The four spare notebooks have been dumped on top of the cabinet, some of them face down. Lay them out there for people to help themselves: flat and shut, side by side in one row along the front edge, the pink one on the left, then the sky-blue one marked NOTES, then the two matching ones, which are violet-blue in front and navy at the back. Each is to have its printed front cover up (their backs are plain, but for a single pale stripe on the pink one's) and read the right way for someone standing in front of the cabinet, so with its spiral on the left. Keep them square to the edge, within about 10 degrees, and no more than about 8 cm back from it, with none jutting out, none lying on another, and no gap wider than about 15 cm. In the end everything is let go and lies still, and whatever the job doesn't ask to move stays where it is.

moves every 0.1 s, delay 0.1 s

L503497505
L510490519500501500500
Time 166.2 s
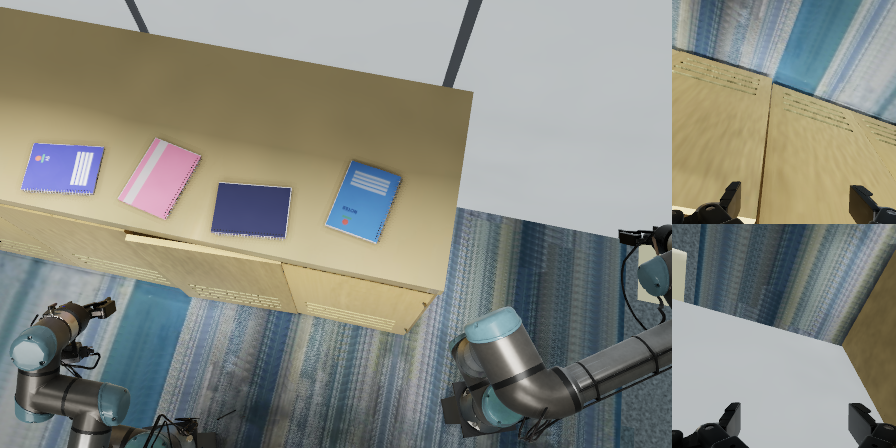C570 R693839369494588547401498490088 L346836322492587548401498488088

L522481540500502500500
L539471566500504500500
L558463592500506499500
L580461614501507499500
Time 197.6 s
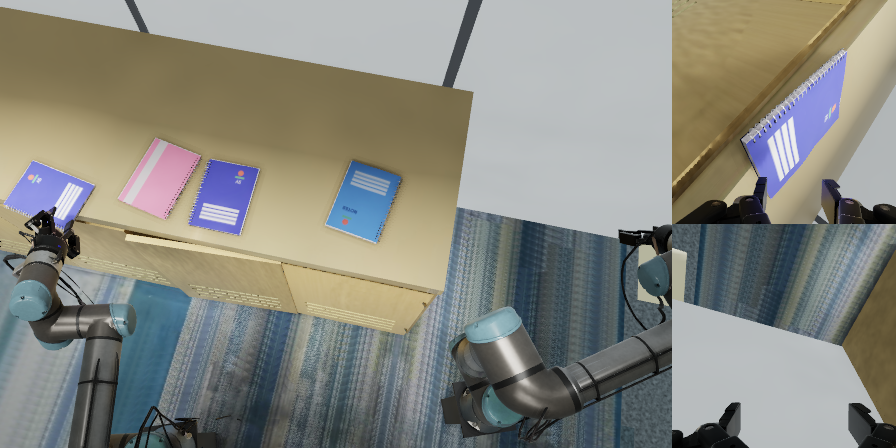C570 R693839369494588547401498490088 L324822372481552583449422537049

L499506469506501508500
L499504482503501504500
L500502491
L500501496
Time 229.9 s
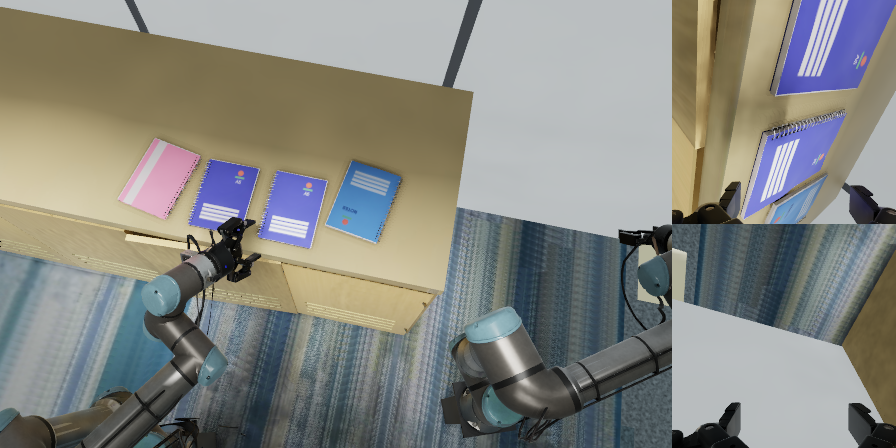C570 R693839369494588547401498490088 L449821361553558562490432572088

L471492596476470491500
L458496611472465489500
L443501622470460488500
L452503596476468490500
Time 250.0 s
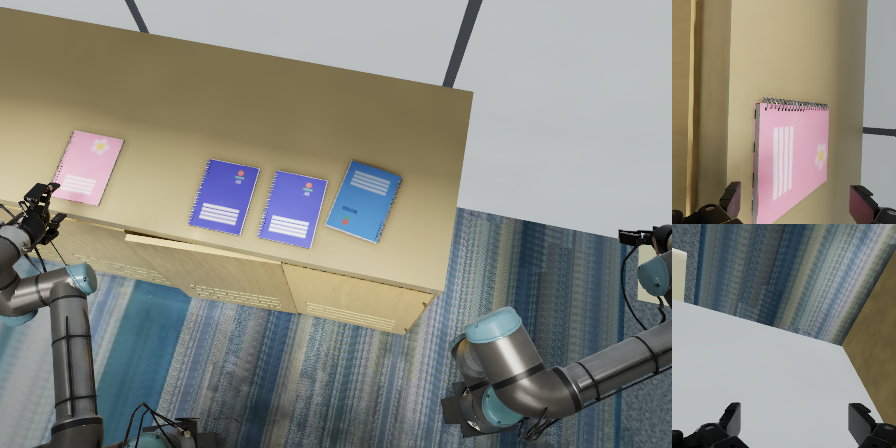C570 R693839369494588547401498490087 L322823387517557580512418556088

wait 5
R499500502
R496499506499500501500
R490498513498501502500
R484497522496502504500
R475496532495502505500
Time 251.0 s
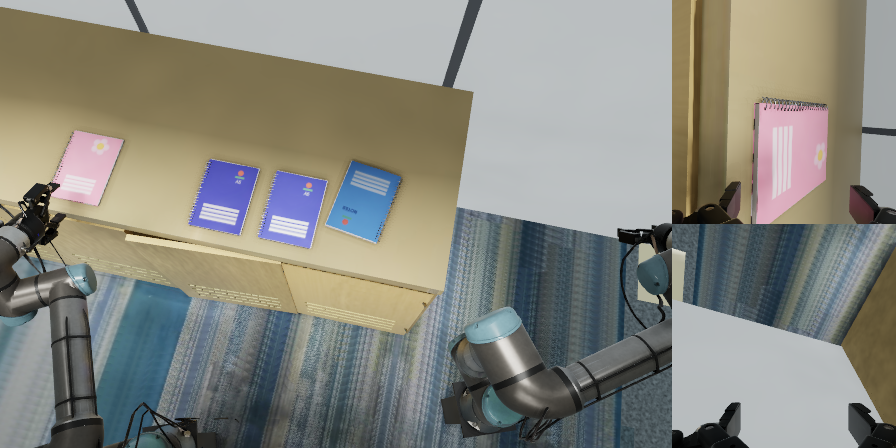C570 R692839370493588547401497490087 L322823387517557580512418556088

R467495541493503506500
R458494549492504507500
R448493557490505507500
R438492563489505507500
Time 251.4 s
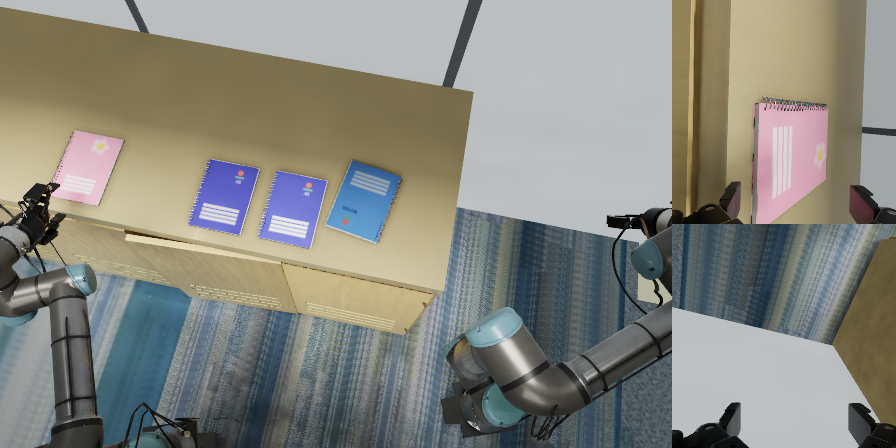C570 R685838379490590542401492493087 L322823387517557580512418556088

R428492568487506507500
R417492571487507506500
R407492572486508505500
R396492572486509503500
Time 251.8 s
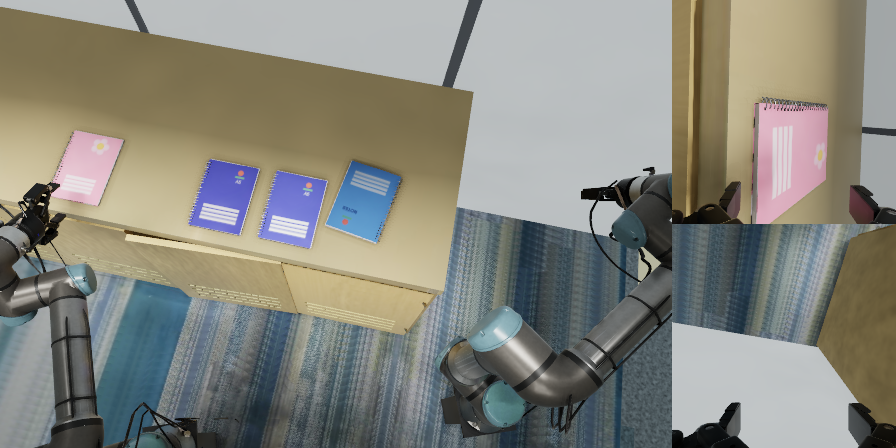C570 R668836395486593534401486499087 L322823387517557580512418556088

R386492570486509501500
R410494553490507500500
R403495550490507499500
R394496546491508498500
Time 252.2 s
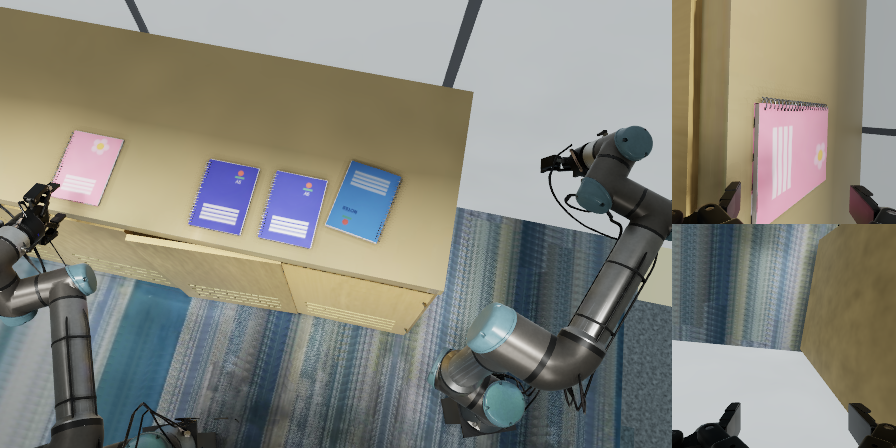C570 R643834411487596524401485508087 L322823387517557580512418556088

R378496546491509497500
R401497535493507497500
R392497531494508496500
R385497526494508496500
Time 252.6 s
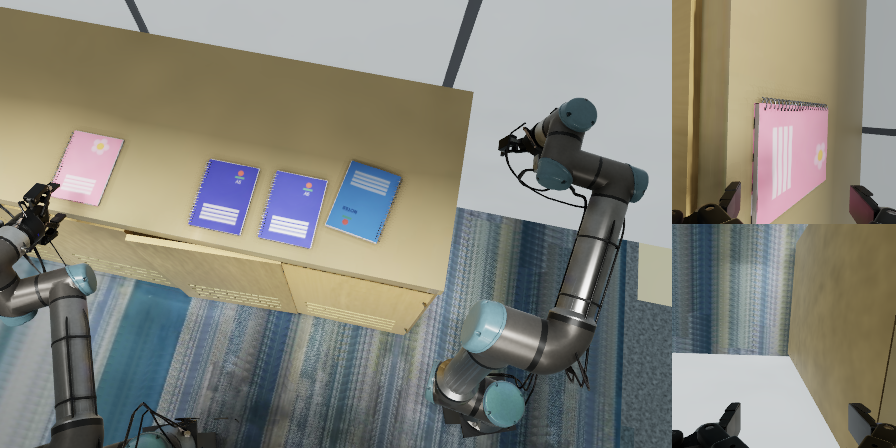C570 R617833421490598518402488515087 L322823387517557580512418556088

R371498522495509495500
R396498516496507496500
R391499510498508495500
R388499505499508495500
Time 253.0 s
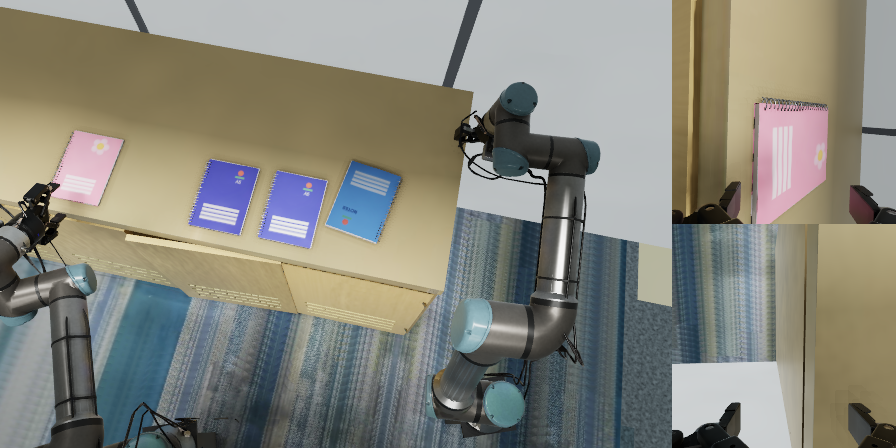C570 R590832426495599514403492522087 L322823387517557580512418556088

R380500500500508494500
R376500494500508494500
R378500489501508495500
R387500485502507495500
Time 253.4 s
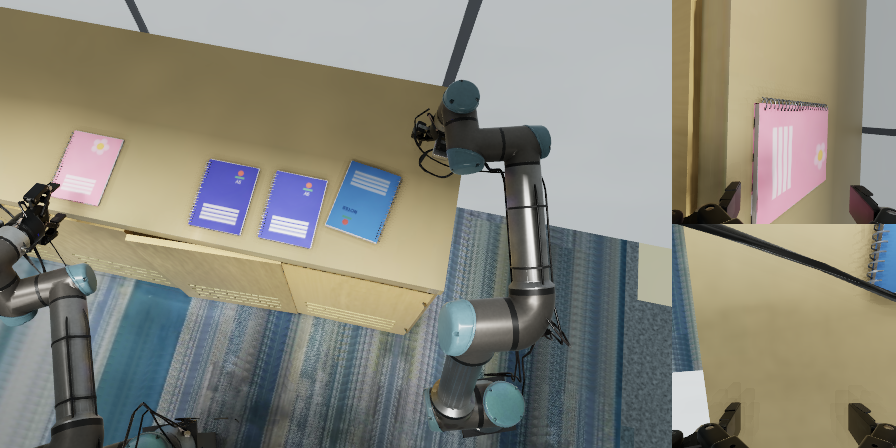C570 R562832426500599514404497528087 L322823387517557580512418556088

R399501483502506496500
R415501483502505497500
R432501485502504498500
R451501488501503498500
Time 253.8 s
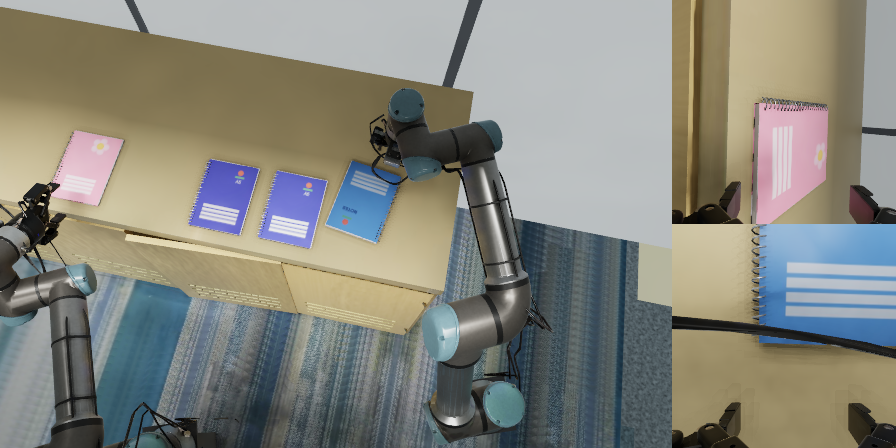C570 R537832422505599515406499533087 L322823387517557580512418556088

R469501492
R482501495
R491501498
R496501499
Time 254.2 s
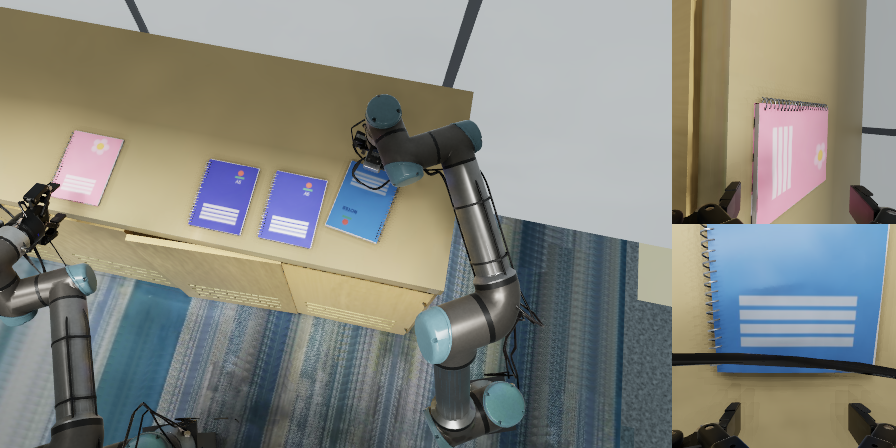C570 R528832420506599516406500535087 L322823387517557580512418556088

hold
hold
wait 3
R502502502505500498500
R503505503510500497500
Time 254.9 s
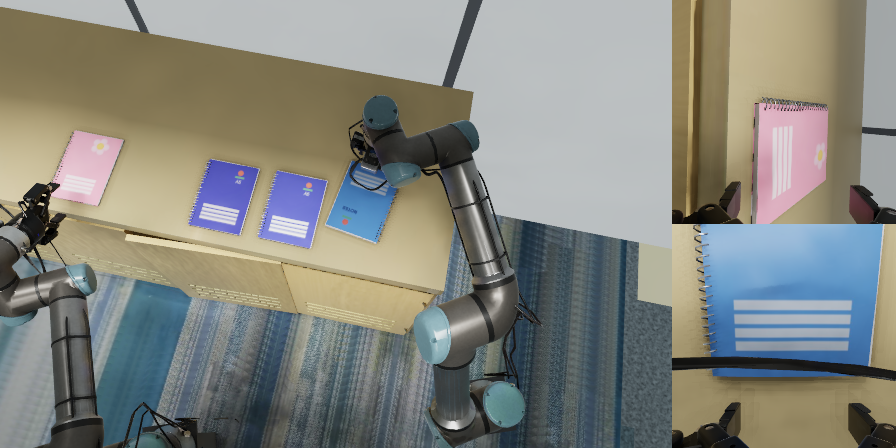C570 R527832419507599516407501536087 L322823387517557580512418556088

R503507503514499495500
R503506502517499494500
R502511500514499495500
R501514498510500496500
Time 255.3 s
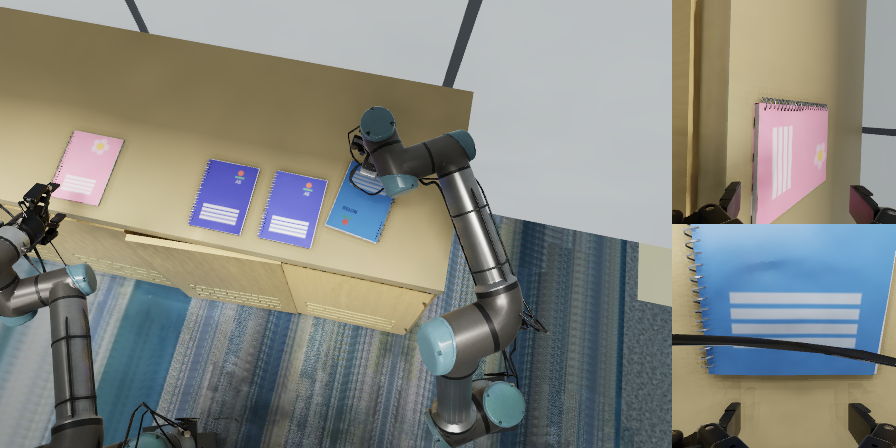C570 R528834420510596525406500535087 L322823387517557580512418556088

R499516496506500498500
R496513490503500499500
R494508486
R492504482501498500500
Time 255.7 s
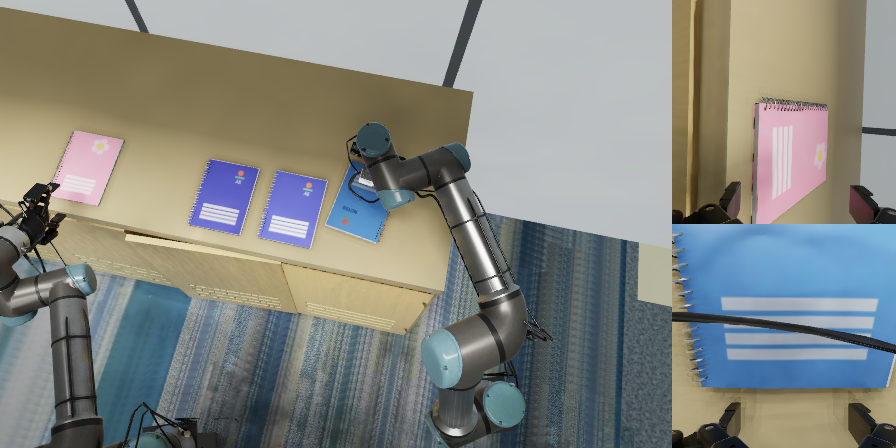C570 R528838420512594531406501535087 L322823387517557580512418556088

R491501479
R490499478
R490498479
R490498479500498500500
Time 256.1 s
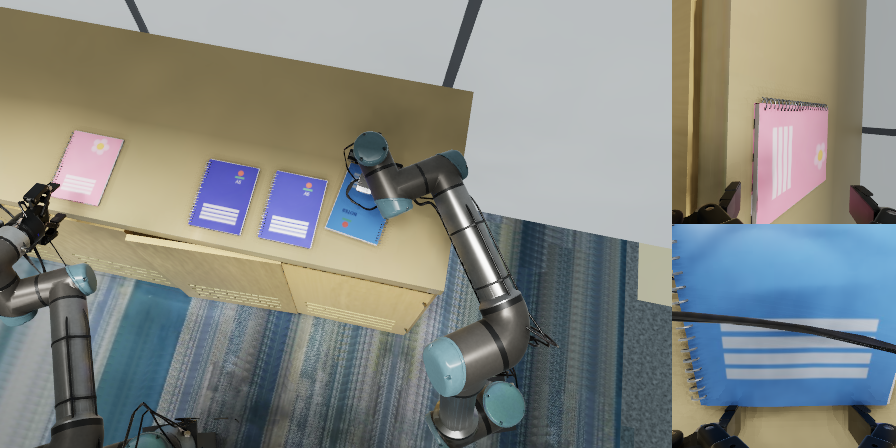C570 R526839415512594532406501534087 L322823387517557580512418556088

R490498478
R490498478500497500500
R489498477500497500500
R489498477501497500500
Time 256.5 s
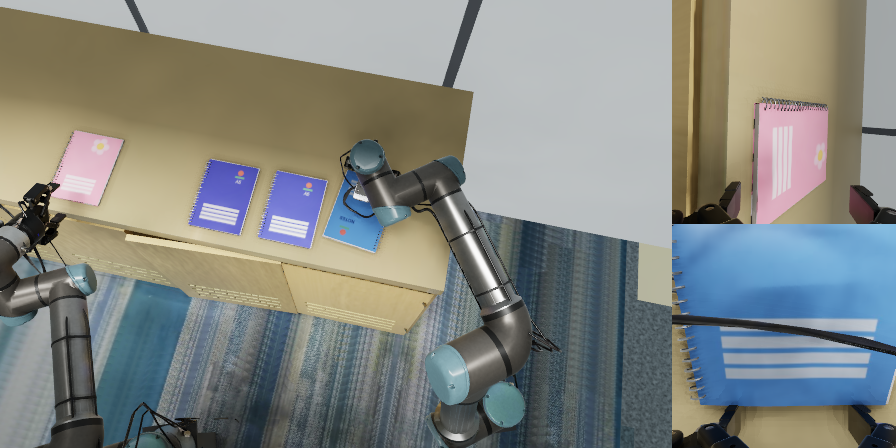C570 R523839410511594532405501532087 L322823387517557580512418556088

R489498476501497500500
R489498476501497501500
R490498476500497501500
R490498476500497501500
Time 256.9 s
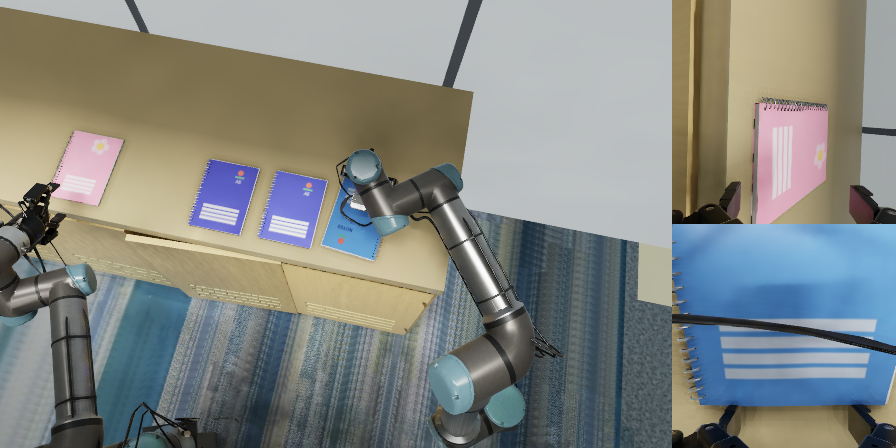C570 R521839405511594532405501530087 L322823387517557580512418556088

R490499476500497500500
R490499476500497500500
R490499476
R490498477501497500500
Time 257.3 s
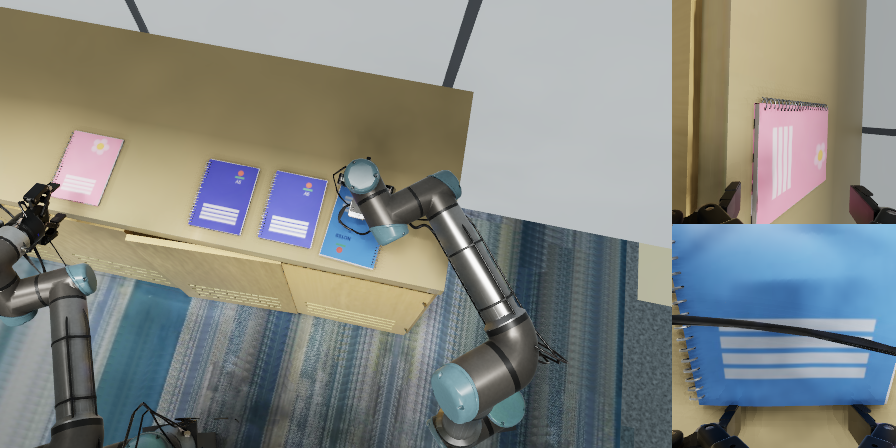C570 R519839399510594532404501527087 L322823387517557580512418556088

R490498476
R490498476501497500500
R491498476500497500500
R491498476500497500500
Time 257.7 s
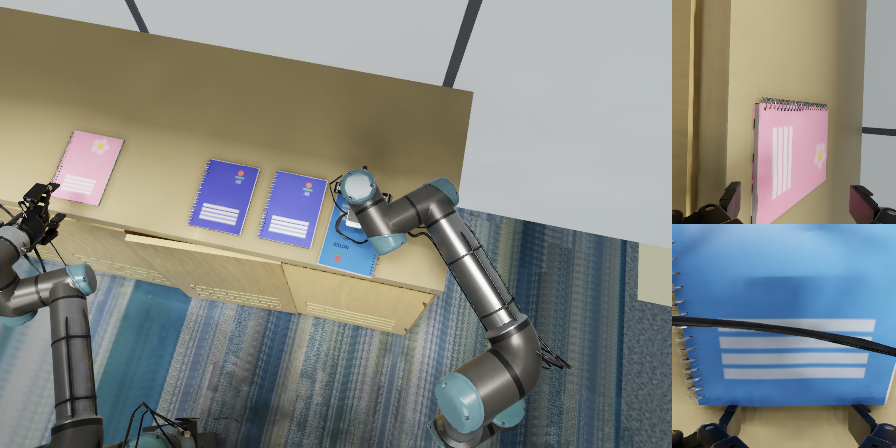C570 R516839394509594533403501525087 L322823387517557580512418556088

R492499477
R492499478500497500500
R493499479
R493499481
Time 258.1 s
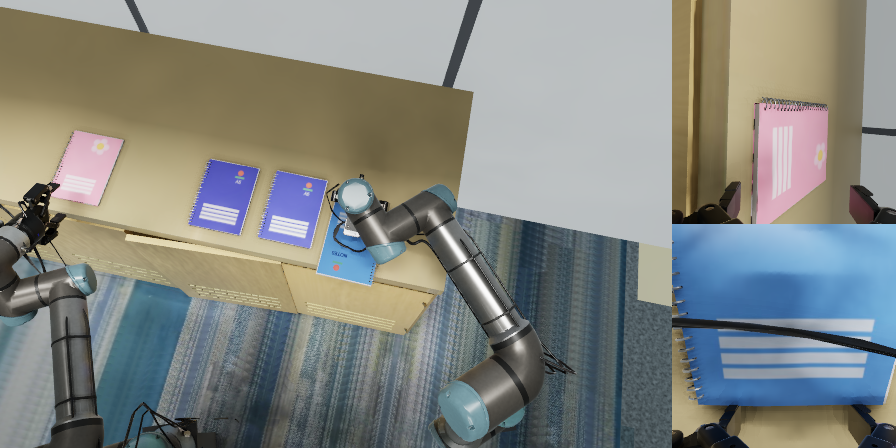C570 R514839388508594533403501523087 L322823387517557580512418556088

R495499486
R497498490
R499493496
R500487499
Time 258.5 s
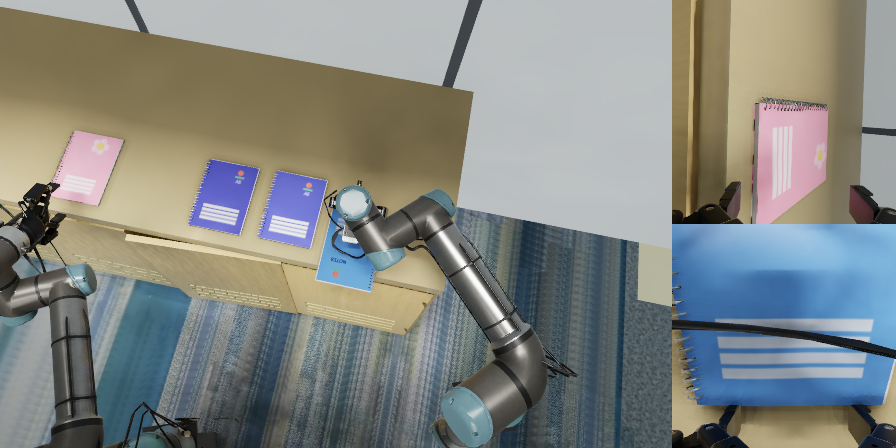C570 R513839385508594533402501522087 L322823387517557580512418556088

R501482501
R501477503
R501476504
R501476504
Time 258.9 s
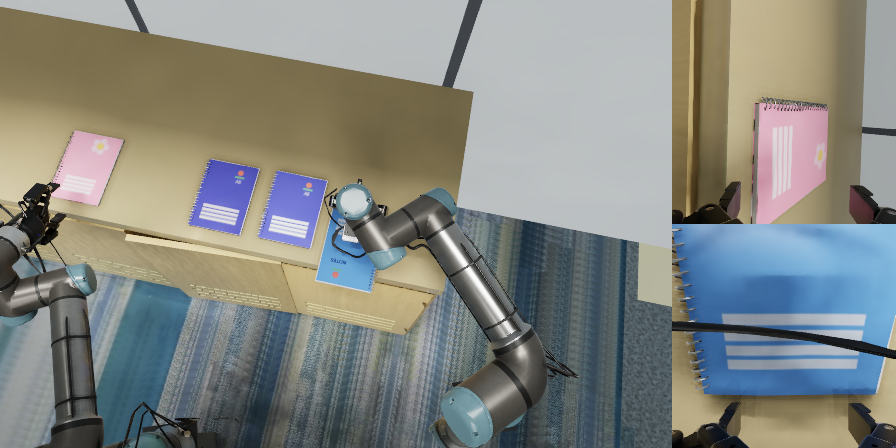C570 R513835385508594533402501522087 L322823387517557580512418556088

R500482503
R500487502
R500493501
R500496501
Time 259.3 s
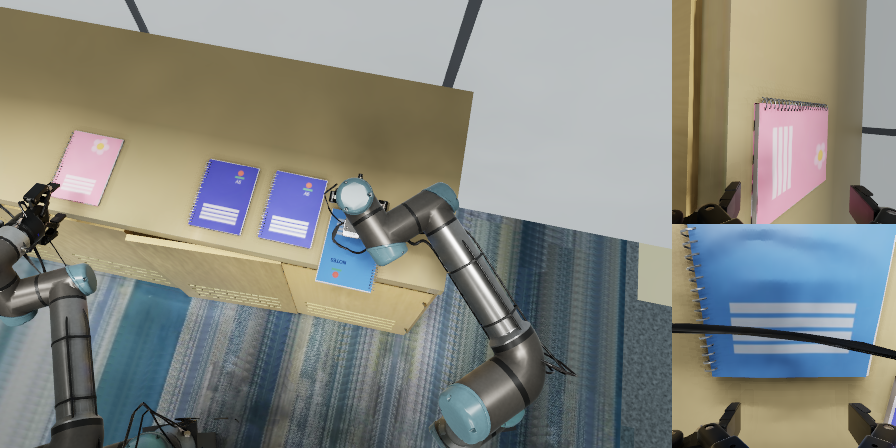C570 R513831386508594533402501522087 L322823387517557580512418556088

R500498500
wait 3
R502500502
R510500506499499500500
R521502512498498500500
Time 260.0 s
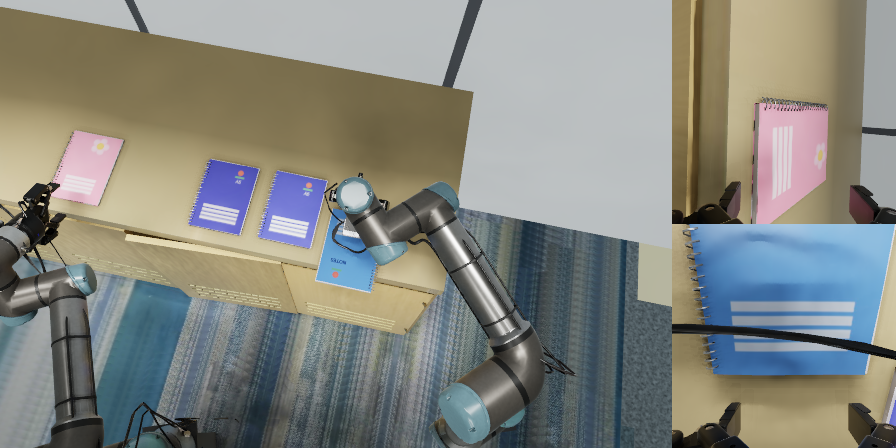C570 R514830386508594533402501522087 L322823387517557580512418556088

R536503519497498500500
R553505526496497500500
R569506531495497500500
R585507535494496501500
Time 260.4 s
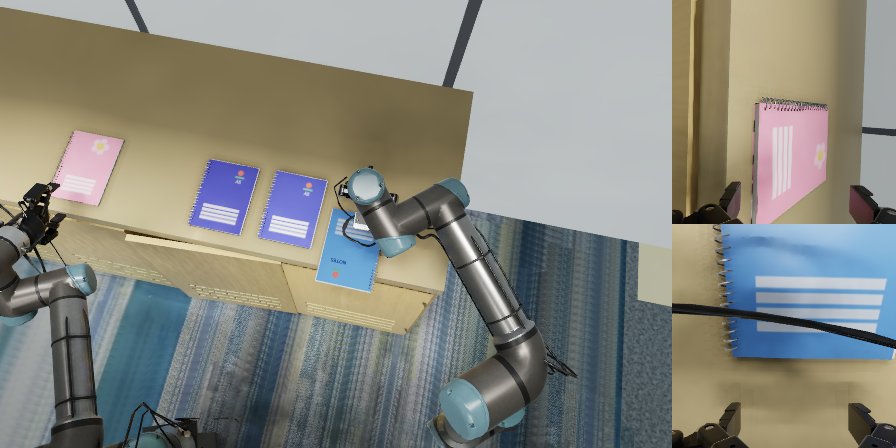C570 R521831390508595531402501520087 L322823387517557580512418556088

R599509537493495502500
R613509537493495502500
R625510534494494503500
R598507524496495503500
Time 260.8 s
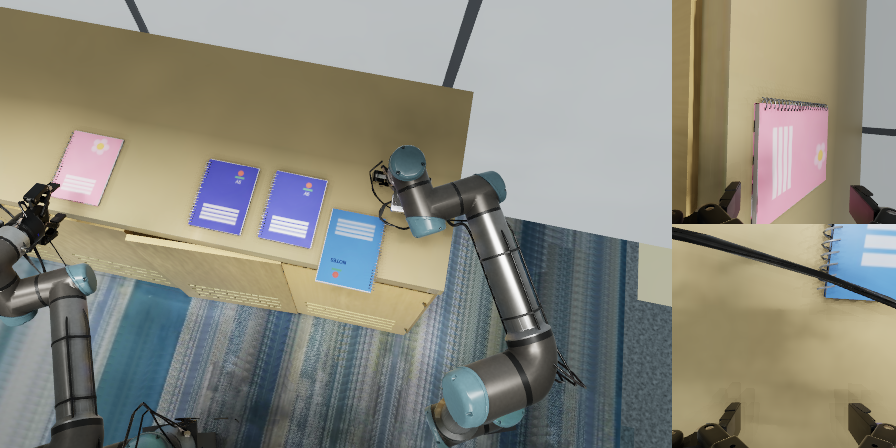C570 R544833400506597526401502516087 L322823387517557580512418556088

R605508520496495503500
R614508515497494504500
R630508511498493505500
R605506506499495504500
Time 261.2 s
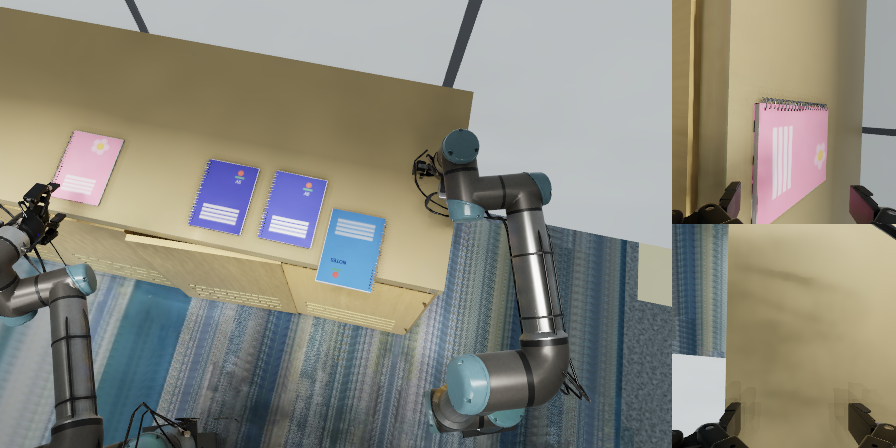C570 R570836406502598522401500511087 L322823387517557580512418556088

R613506500500494505500
R619506493502494505500
R632506486503493506500
R606505486503495504500
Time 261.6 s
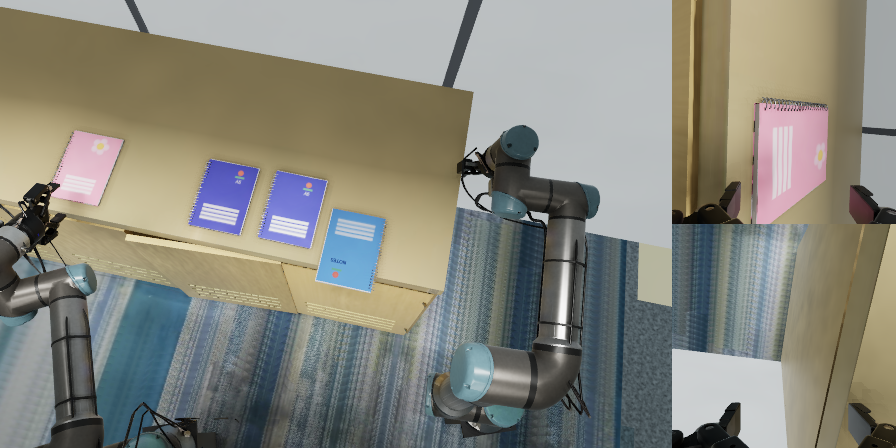C570 R599837408497598521400495506087 L322823387517557580512418556088

R610504479505495504500
R613504472506495504500
R621504464508494503500
R596503469507495502500
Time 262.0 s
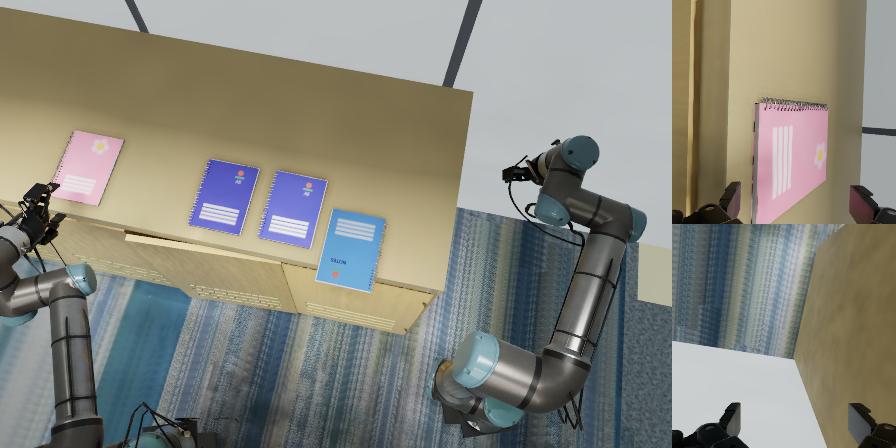C570 R627839404492597524400491502087 L322823387517557580512418556088

R597502463508495501500
R595502458510496500500
R599501451511496499500
R600501445512496498500
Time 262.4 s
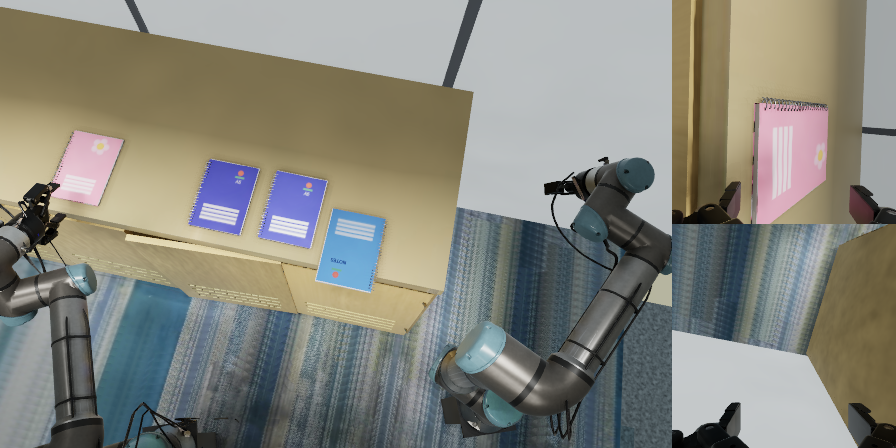C570 R652839396489595530401490497087 L322823387517557580512418556088

R595500442512496497500
R587499442512496496500
R577499444511497495500
R565499449510498495500
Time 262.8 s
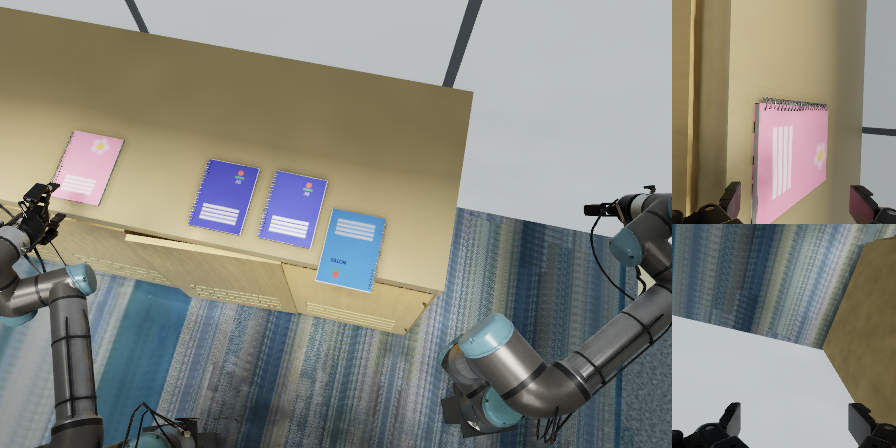C570 R675839383490591539401492492087 L322823387517557580512418556088

R553499455508498495500
R541499463507499496500
R529499473505499496500
R518500483503500498500
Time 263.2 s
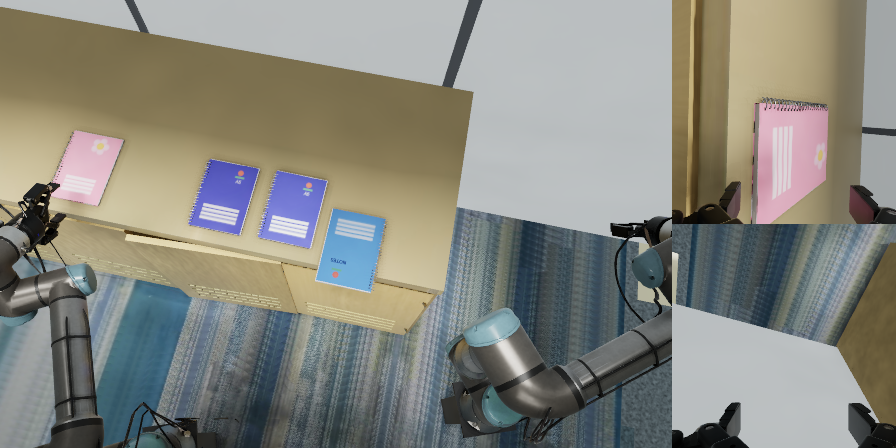C570 R690839372492589546401496490087 L322823387517557580512418556088

R510500490
R505500495
R502500497
hold
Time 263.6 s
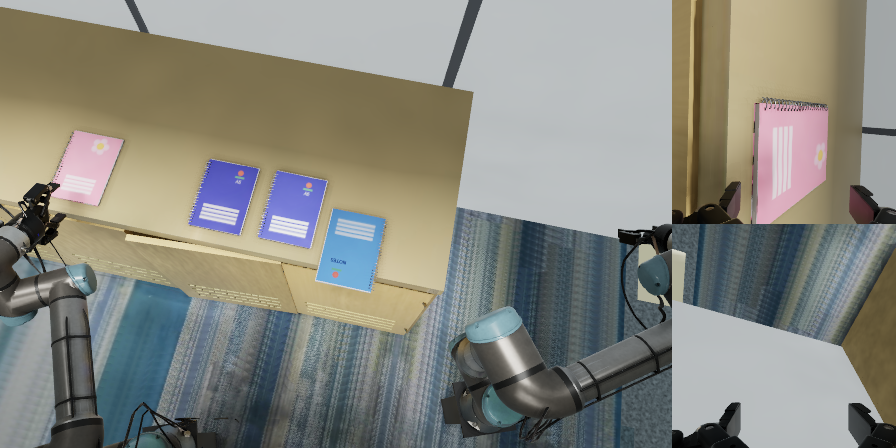C570 R693839369493588547401498490087 L322823387517557580512418556088

hold
L508499503501502500500
L530498509503505499500
L565496517506511499500
L608494523510517497500
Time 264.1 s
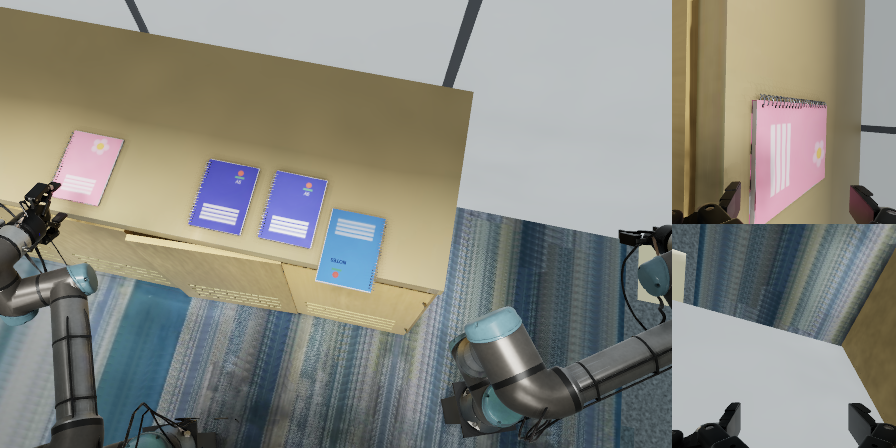C570 R693839369493588547400498490087 L325822388518557580513418555088

L651491522514524495500
L629492516512520496500
L657490505514525494500
L618492499510518495500
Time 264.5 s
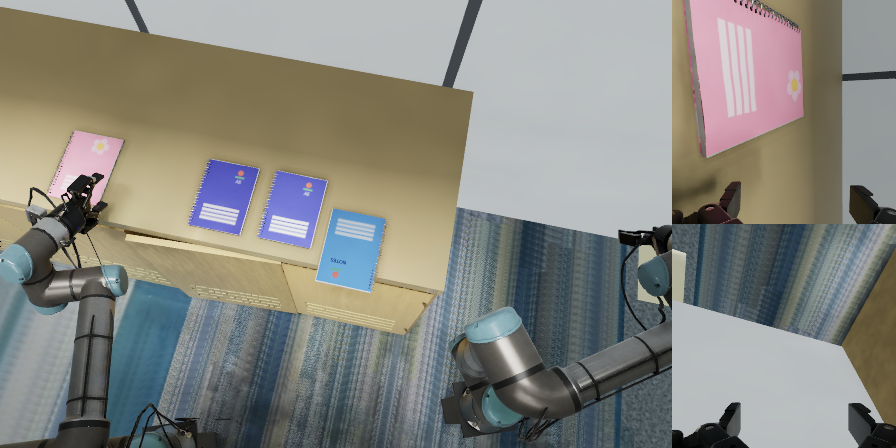C570 R693839369493588547400498490087 L354821394533548581519412545088

L650490486513524493500
L615492485510519494500
L649490467512525491500
L615492470509520493500
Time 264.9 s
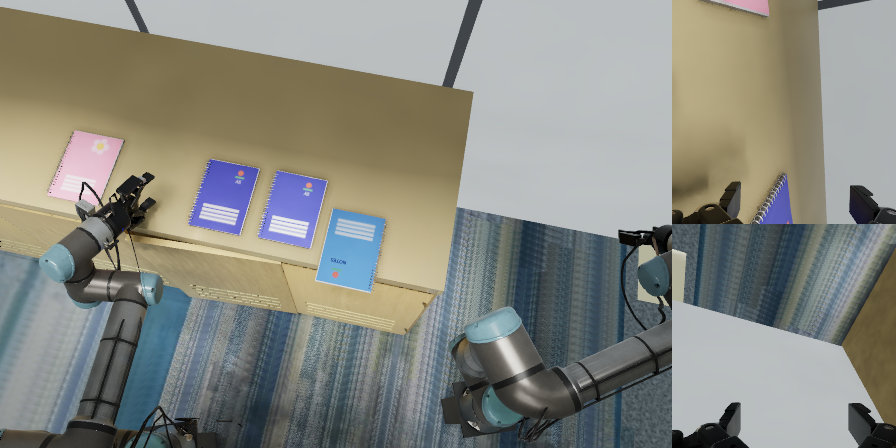C570 R693839369493588547400498490087 L386819393549538578521408532088

L645489448511526490500
L611491456509520492500
L635489432510526489500
L602492444508520491500
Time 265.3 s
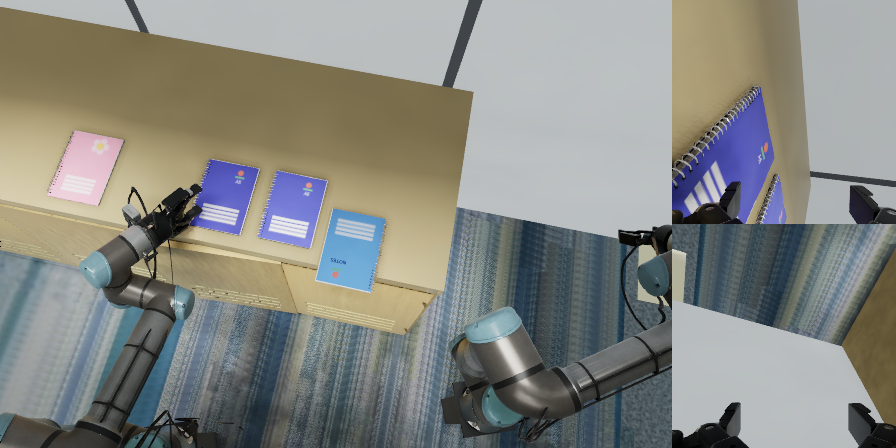C570 R693839369493588547400498490087 L418817384566528570520404520088

L620490420509526488500
L589492436506520491500
L601491414507524488500
L602490399507527487500
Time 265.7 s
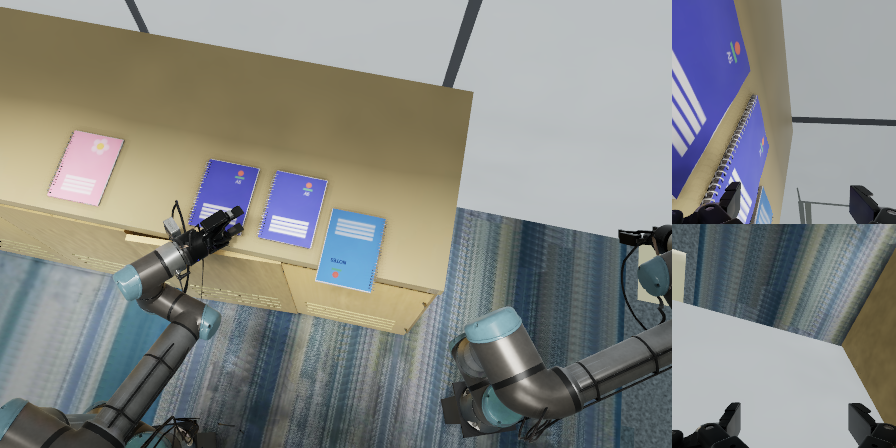C570 R693839369493588547400498490087 L445815369580517558514402510088

L580492416505522489500
L575492410505522489500
L561493417504520490500
L547494431503516492500
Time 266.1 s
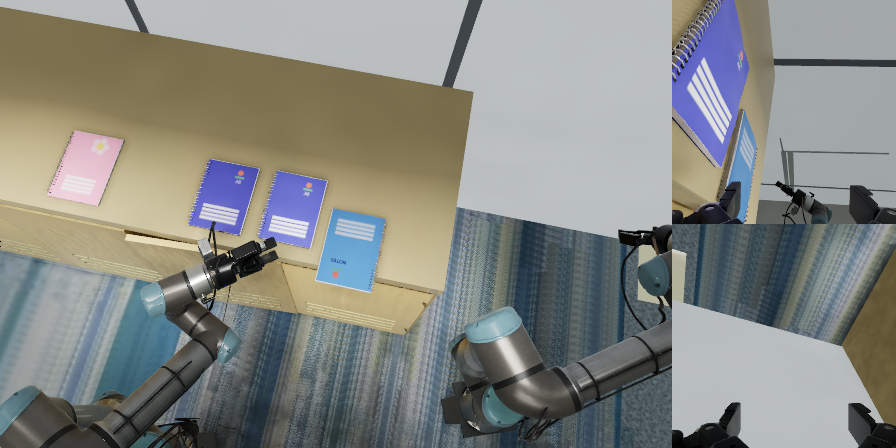C570 R693839369493588547400498490087 L467813348591507542506400503088

L532496450502511494500
L518497469501507496500
L509499483501504498500
L504499492
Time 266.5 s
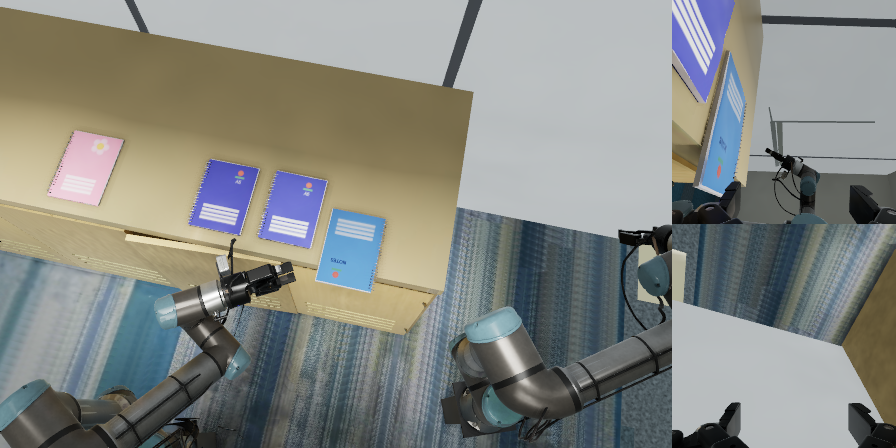C570 R693839369493588547400498490087 L476811335595501532501400500088

L502499496
L501500498
hold
hold
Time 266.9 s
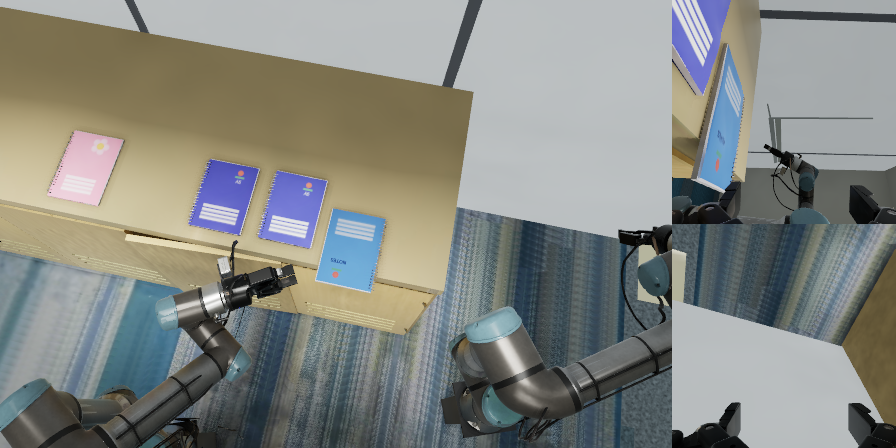C570 R693839369493588547400498490087 L477811334595500531500400500088

hold
L502506500500500500480
L503512500500500500480
L504518501500500500480
L504521501
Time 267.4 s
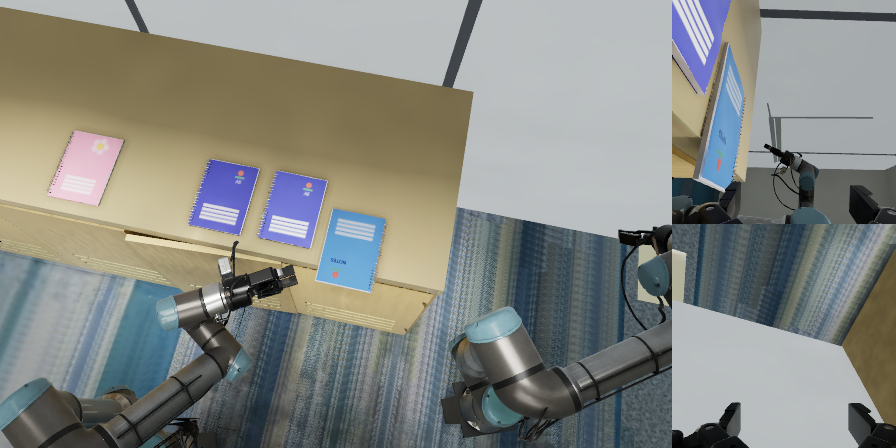C570 R693839369493588547400498490087 L477812334595500530500400500081

L504523501500500500495
L504524501
L505524501
L504522501
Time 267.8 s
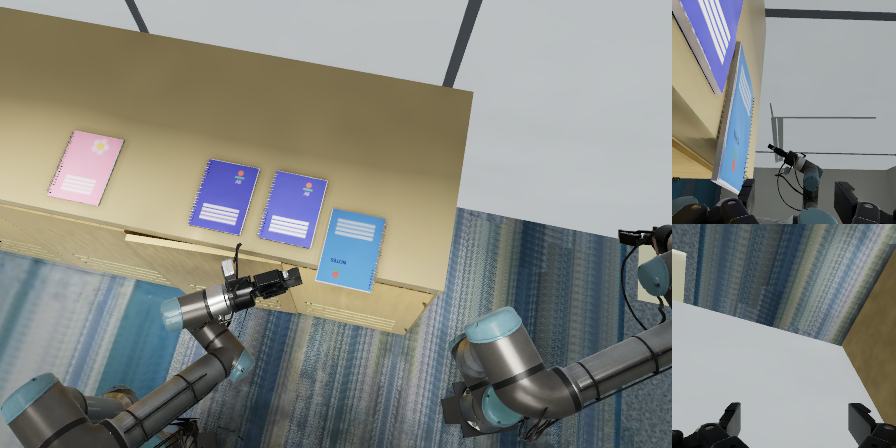C570 R693839369493588547400498490087 L478818334595500530500400500068

L504522501500500500481
L504522502500500500481
L504523502500500500481
L504524502
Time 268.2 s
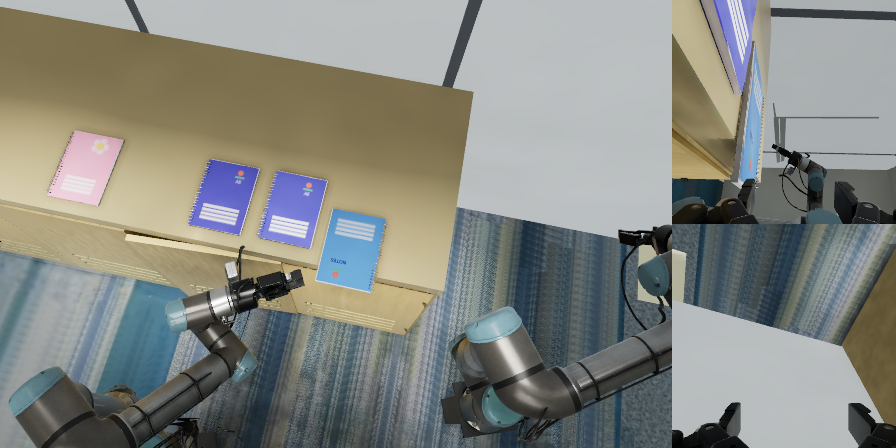C570 R693839369493588547400498490087 L479823334595500530500400500061

L505524502
L505525501
L505525501
L504522501
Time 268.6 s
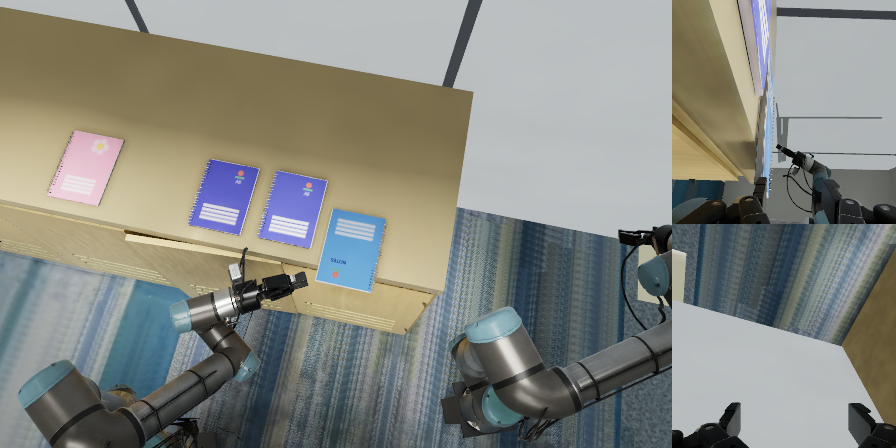C570 R693839369493588547400498490087 L480829335595500530500400500049

L507520502
L511517504
L511514504
L515510505
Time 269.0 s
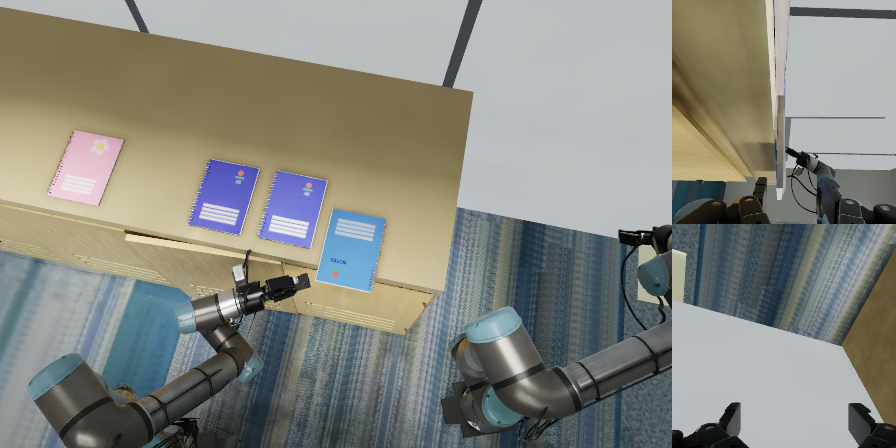C570 R693839369493588547400498490087 L482834335595500530500400500049

L518506505
L520505506
L518503506
L519502506500500500485
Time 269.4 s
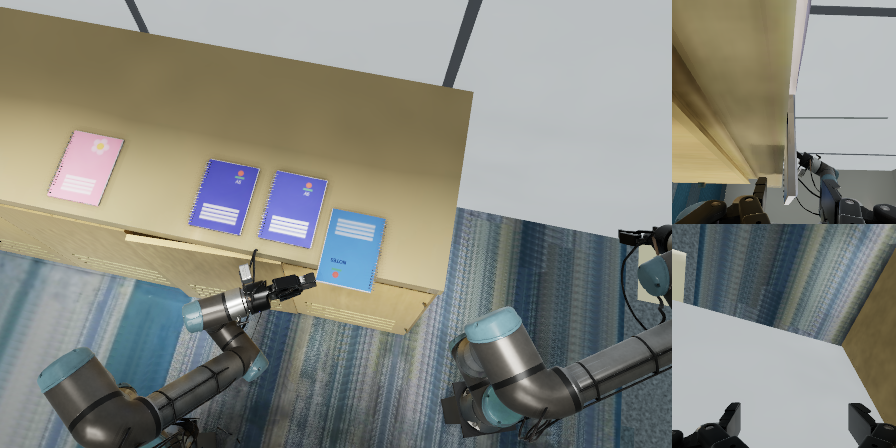C570 R693839369493588547400498490087 L485836336595500530500400500049

L519501506500500500485
L515500505500500500460
L511500503500500500460
L507500502500500500465
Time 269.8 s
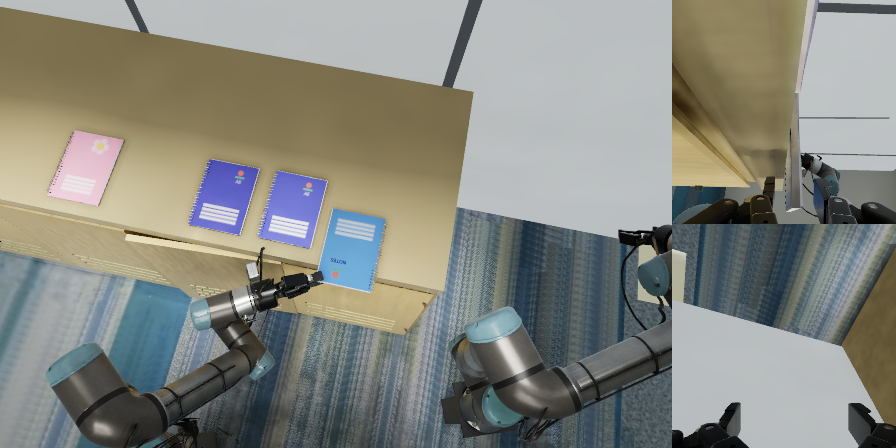C570 R693839369493588547400498490087 L490836338595500530500400500035

L504500501500500500467
L502500501500500500482
L502500501500500500490
L501500501500499500490
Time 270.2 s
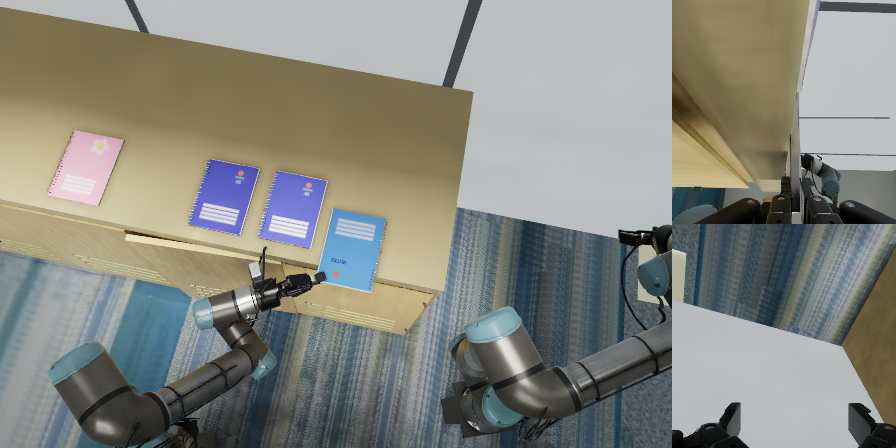C570 R693839369493588547400498490087 L491836338595500530500400500010

L501499501500499500490
L501493501
L500488500
L500482500
L500477500
